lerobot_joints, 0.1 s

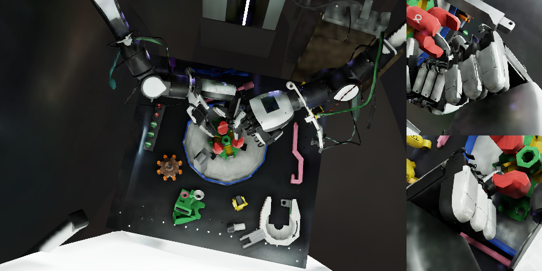R joints -35 -76 77 -87 53 -69, 414 4 41, 54 32 -78, 51 -86 0, 33, tips 19 101 73, 20 44 78, 16 74 8, 35 72 0, 52 73 -14. L joints 33 -52 53 36 -28 57, 420 93 104, -2 -36 -93, 54 -79 29, 90, tips 30 -127 71, 26 -12 75, 21 -72 11, 36 -69 -3, 50 -67 -14. Camera 735 22 1182, -25 -5 -97, -22 98 0
{"right_j1.pos": -34.6, "right_j2.pos": -75.8, "right_j3.pos": 76.5, "right_j4.pos": -86.5, "right_j5.pos": 53.1, "right_j6.pos": -69.0, "right_grip.pos": 35, "right_thumb_x.pos": 18.7, "right_thumb_y.pos": 101.5, "right_thumb_z.pos": 73.3, "right_index_x.pos": 20.0, "right_index_y.pos": 43.7, "right_index_z.pos": 78.0, "right_middle_x.pos": 15.9, "right_middle_y.pos": 74.3, "right_middle_z.pos": 8.5, "right_ring_x.pos": 35.2, "right_ring_y.pos": 72.4, "right_ring_z.pos": -0.4, "right_little_x.pos": 51.5, "right_little_y.pos": 73.1, "right_little_z.pos": -14.1, "left_j1.pos": 32.7, "left_j2.pos": -51.6, "left_j3.pos": 53.0, "left_j4.pos": 36.1, "left_j5.pos": -28.4, "left_j6.pos": 57.1, "left_grip.pos": 95, "left_thumb_x.pos": 30.1, "left_thumb_y.pos": -127.5, "left_thumb_z.pos": 70.6, "left_index_x.pos": 26.3, "left_index_y.pos": -11.8, "left_index_z.pos": 74.5, "left_middle_x.pos": 20.5, "left_middle_y.pos": -71.8, "left_middle_z.pos": 11.5, "left_ring_x.pos": 35.6, "left_ring_y.pos": -69.5, "left_ring_z.pos": -3.0, "left_little_x.pos": 50.0, "left_little_y.pos": -67.5, "left_little_z.pos": -14.5}

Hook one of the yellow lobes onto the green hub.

{"right_j1.pos": -35.0, "right_j2.pos": -74.0, "right_j3.pos": 74.2, "right_j4.pos": -86.2, "right_j5.pos": 52.6, "right_j6.pos": -69.5, "right_grip.pos": 42, "right_thumb_x.pos": 18.7, "right_thumb_y.pos": 101.5, "right_thumb_z.pos": 73.3, "right_index_x.pos": 20.0, "right_index_y.pos": 44.2, "right_index_z.pos": 77.8, "right_middle_x.pos": 15.9, "right_middle_y.pos": 74.3, "right_middle_z.pos": 8.5, "right_ring_x.pos": 35.2, "right_ring_y.pos": 72.4, "right_ring_z.pos": -0.4, "right_little_x.pos": 51.5, "right_little_y.pos": 73.1, "right_little_z.pos": -14.1, "left_j1.pos": 36.3, "left_j2.pos": -49.9, "left_j3.pos": 55.5, "left_j4.pos": 46.7, "left_j5.pos": -38.3, "left_j6.pos": 53.2, "left_grip.pos": 54, "left_thumb_x.pos": 32.0, "left_thumb_y.pos": -114.0, "left_thumb_z.pos": 70.9, "left_index_x.pos": 28.7, "left_index_y.pos": -23.0, "left_index_z.pos": 73.7, "left_middle_x.pos": 20.5, "left_middle_y.pos": -71.8, "left_middle_z.pos": 11.5, "left_ring_x.pos": 35.6, "left_ring_y.pos": -69.5, "left_ring_z.pos": -3.0, "left_little_x.pos": 50.0, "left_little_y.pos": -67.5, "left_little_z.pos": -14.5}
